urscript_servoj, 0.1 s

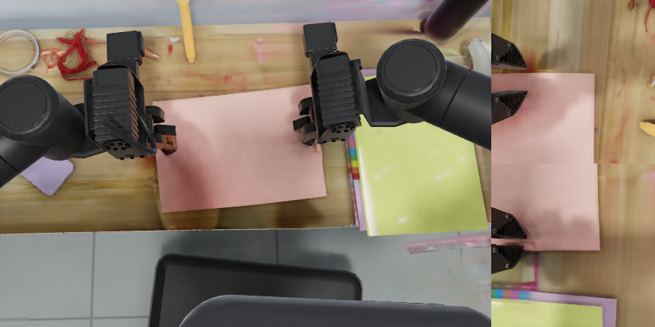R joints -65 -28 92 -88 -141 36 -69, 371 -54 21, 0 -1 -100, 23 -97 1, 9. L joints -17 55 -38 -117 138 33 87, 304 218 61, 2 -1 -100, 24 -97 2, 29. Camera 156 45 846, 18 2 -98, 14 -99 0
servoj([-1.1297, -0.4875, 1.6050, -1.5347, -2.4569, 0.6360, -1.2002]) # right
rq_move(235) # right
servoj([-0.2949, 0.9544, -0.6665, -2.0477, 2.4040, 0.5817, 1.5261]) # left
rq_move(185) # left

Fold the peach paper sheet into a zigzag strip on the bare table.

servoj([-1.1326, -0.4736, 1.6073, -1.5059, -2.4514, 0.6483, -1.1857]) # right
rq_move(255) # right
servoj([-0.3496, 0.9738, -0.7277, -2.0297, 2.4281, 0.5622, 1.5156]) # left
rq_move(189) # left
